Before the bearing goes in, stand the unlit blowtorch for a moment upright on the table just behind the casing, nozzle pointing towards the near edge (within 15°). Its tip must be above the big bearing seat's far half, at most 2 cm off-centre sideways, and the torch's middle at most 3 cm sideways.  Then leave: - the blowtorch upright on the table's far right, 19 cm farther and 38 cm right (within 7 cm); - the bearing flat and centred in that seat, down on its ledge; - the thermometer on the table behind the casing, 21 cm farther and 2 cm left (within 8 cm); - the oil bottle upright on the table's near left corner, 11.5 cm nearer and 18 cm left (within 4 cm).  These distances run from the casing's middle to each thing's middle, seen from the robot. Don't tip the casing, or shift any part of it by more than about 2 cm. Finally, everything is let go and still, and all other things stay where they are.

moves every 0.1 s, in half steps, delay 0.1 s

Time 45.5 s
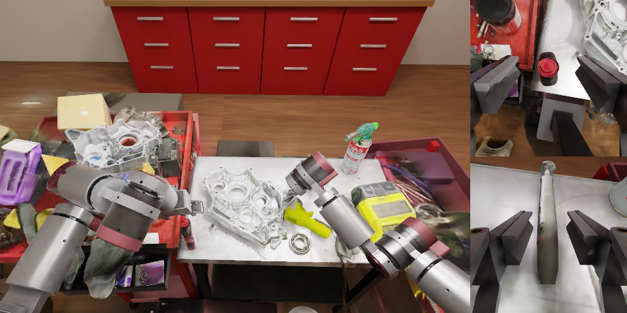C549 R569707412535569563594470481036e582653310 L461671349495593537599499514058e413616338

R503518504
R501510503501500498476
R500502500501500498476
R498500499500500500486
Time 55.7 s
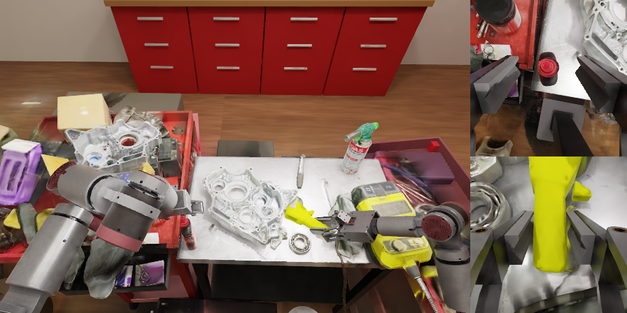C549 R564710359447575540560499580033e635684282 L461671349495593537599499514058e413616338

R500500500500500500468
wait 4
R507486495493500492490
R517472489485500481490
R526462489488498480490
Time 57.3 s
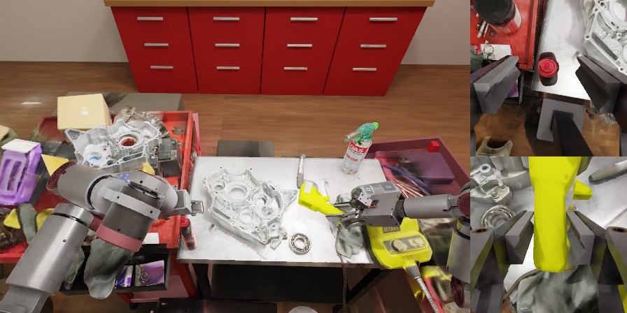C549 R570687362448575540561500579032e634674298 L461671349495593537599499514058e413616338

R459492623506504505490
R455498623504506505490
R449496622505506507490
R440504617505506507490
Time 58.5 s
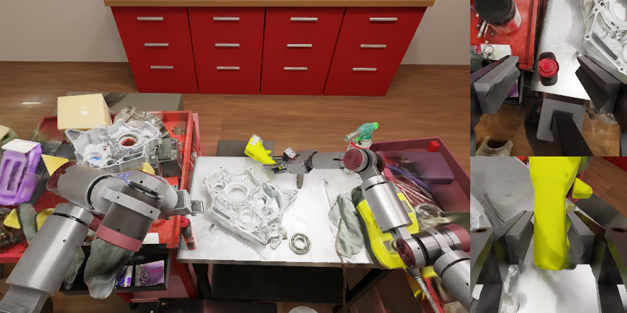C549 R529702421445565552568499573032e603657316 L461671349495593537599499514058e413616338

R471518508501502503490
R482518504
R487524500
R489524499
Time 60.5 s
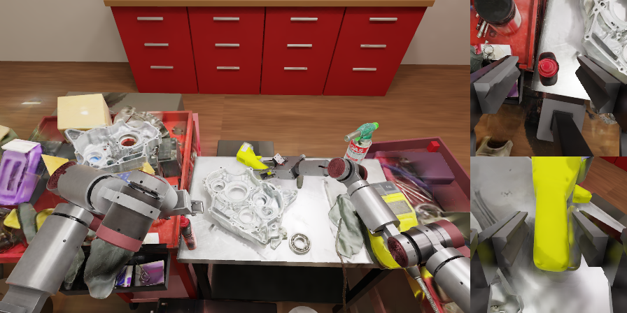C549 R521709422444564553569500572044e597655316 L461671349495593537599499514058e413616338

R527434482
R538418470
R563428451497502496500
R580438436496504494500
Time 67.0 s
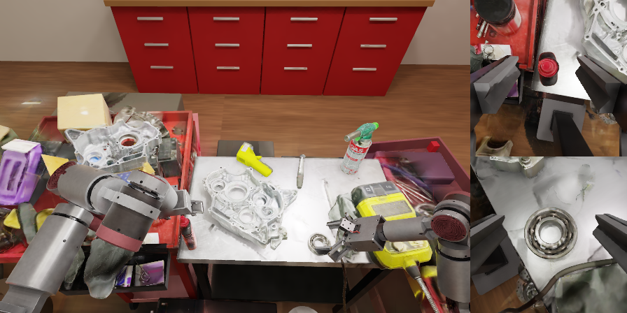C549 R563702345452582531554500584081e632681289 L461671349495593537599499514058e413616338

hold
R502520501
R504540502
R503540499
R501534498
R501528498
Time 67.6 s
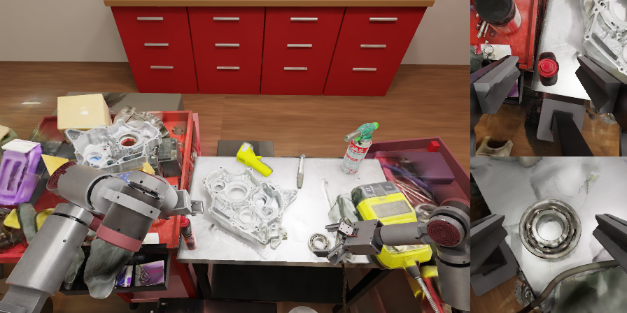C549 R563709345451581531554500584081e634683284 L461671349495593537599499514058e413616338

R501524498
R501512498500500500473
R500504500502500501473
R500500500502500501482
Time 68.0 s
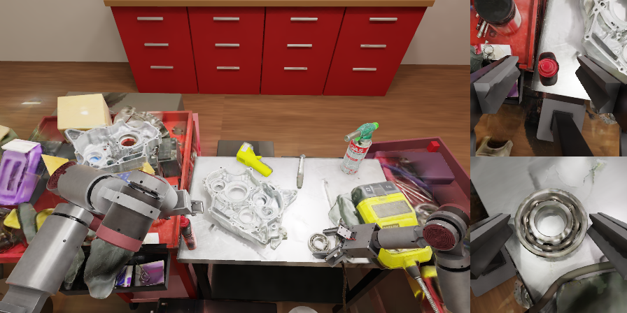C549 R563712345451581532554500584071e635684281 L461671349495593537599499514058e413616338

R501500498500500500487
R500500500500500500487
R500502500500500500487
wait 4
R500476500
R500452500
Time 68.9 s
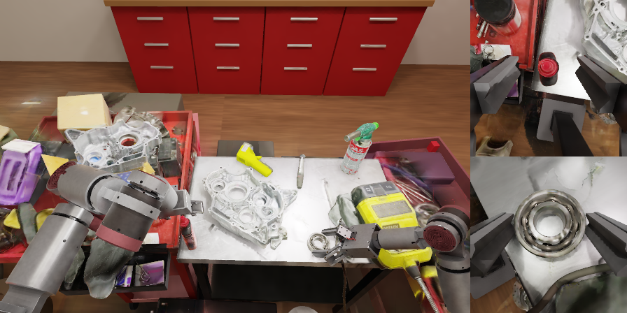C549 R563712344452582531554500584068e634683284 L461671349495593537599499514058e413616338

R494418508
R487394511
R451406538502504501490
R417428561504510502490
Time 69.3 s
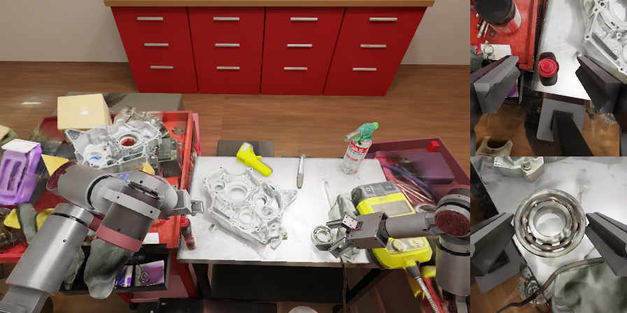C549 R560694347453582532556501583068e626676297 L461671349495593537599499514058e413616338

R396458570504510502490e424452564
R388478573502510501490e424458547
R389486576503512499490
R387488572503512499490
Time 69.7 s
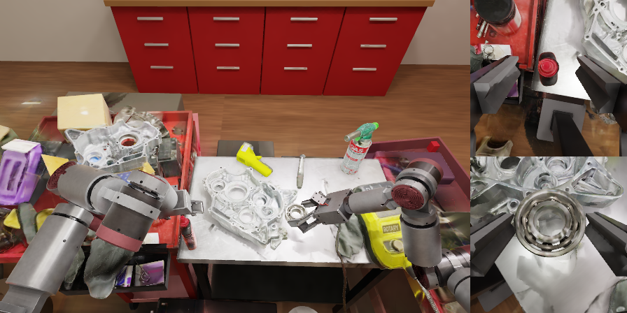C549 R538690363456582537564500577068e610667309 L461671349495593537599499514058e413616338

R385488571502510501490
R387490570502510501490
R390488569502512501490
R389484567502510501490
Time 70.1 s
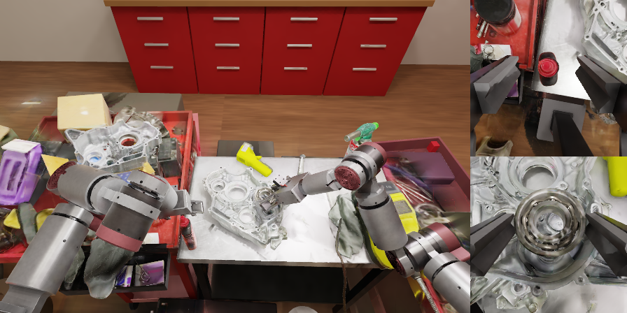C549 R516689379460582541571500570068e590657311 L461671349495593537599499514058e413616338

R409492554502508501490e361446442
R416504531499506502490
R439520514
R460532504496502500490
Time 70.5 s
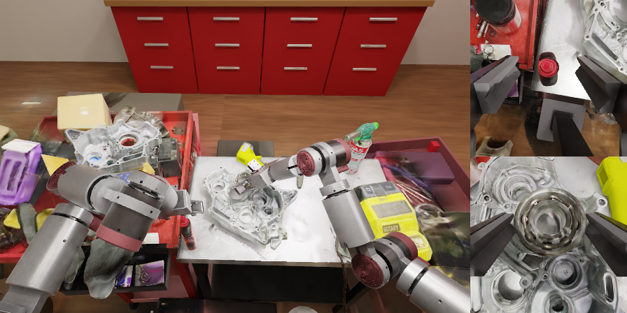C549 R503689389462581545575499566069e571647304 L461671349495593537599499514058e413616338

R481532506
R493532505
R496518503
hold
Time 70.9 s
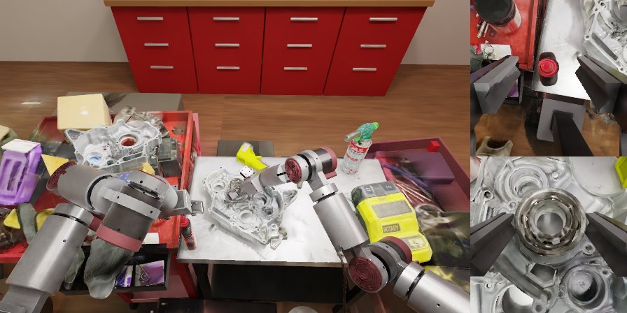C549 R499696389462581544575499566068e568646302 L461671349495593537599499514058e413616338

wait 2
R499500502
R499502502
R498504499
R498504499
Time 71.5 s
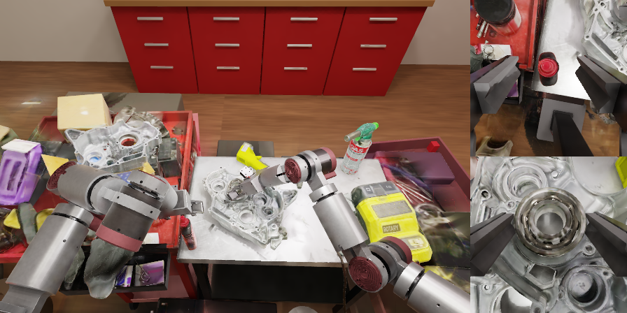C549 R499697389462582544575499566068e568646302 L461671349495593537599499514058e413616338

R499506502e512508508
R497506501e512508508
R499504502
hold
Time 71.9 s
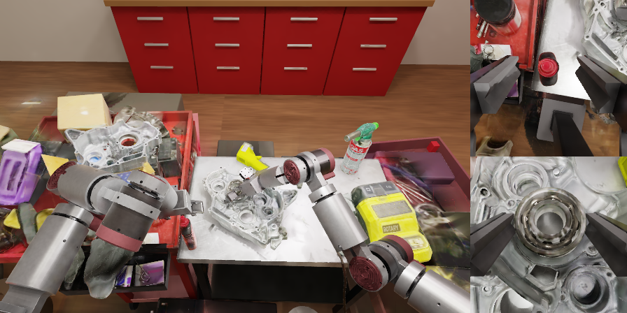C549 R499698390462582544575499566068e569647302 L461671349495593537599499514058e413616338

R498504499e513508509
R500504500e516512513
R501504503
R501506503
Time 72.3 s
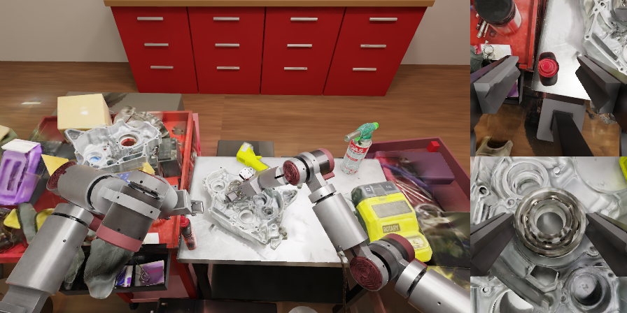C549 R499699390462582544575499566068e569647303 L461671349495593537599499514058e413616338

R498506499e517512511
R498504499e520514515
R498506499e521516515
R504506502e517510511
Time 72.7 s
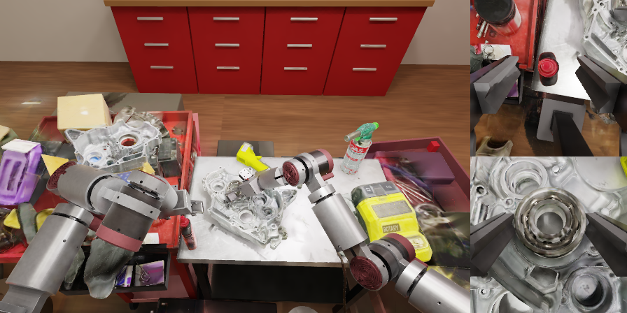C549 R498699390462581544575500566068e570647303 L461671349495593537599499514058e413616338

R500500500
R500500500
hold
hold
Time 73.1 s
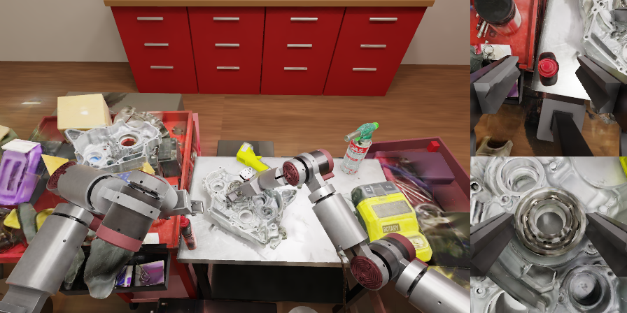C549 R499700390462582544575499566068e570647303 L461671349495593537599499514058e413616338

hold
Re506504505
Re506504505
R500500500500500500514
R500500500500500500510
R500500500500500500507
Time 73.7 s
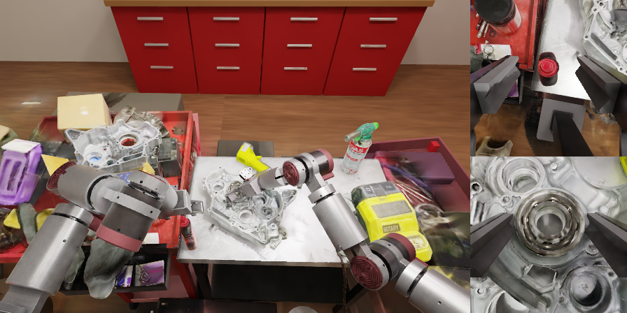C549 R498700390462582544575500566074e570647303 L461671349495593537599499514058e413616338

hold
hold
hold
R501484498504500502500
R502464496506500505500
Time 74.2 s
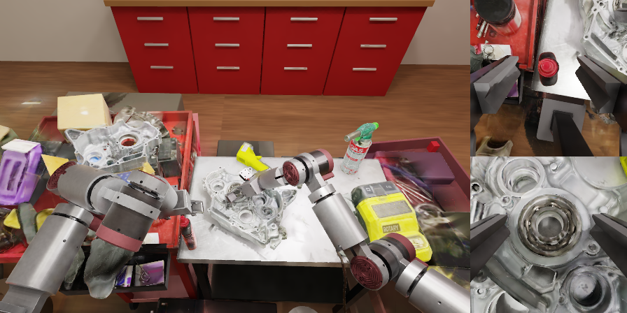C549 R498698390461581545575499566078e570648303 L461671349495593537599499514058e413616338

R506454492506500505500
R509450487504500505500e513514505
R511446483e518510514
R521444486504500502500
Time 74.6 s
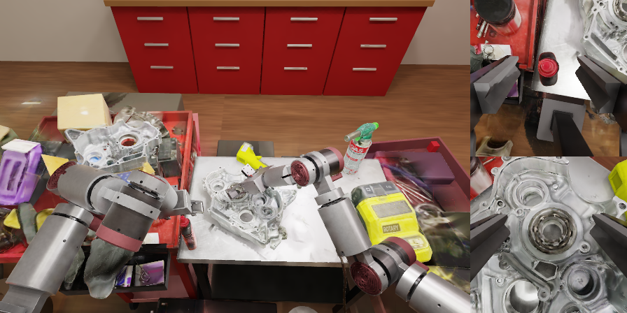C549 R499689388459578547575499566078e571651302 L461671349495593537599499514058e413616338

R515456488
R510474489
R505486496e514502512
R500494500e514504512
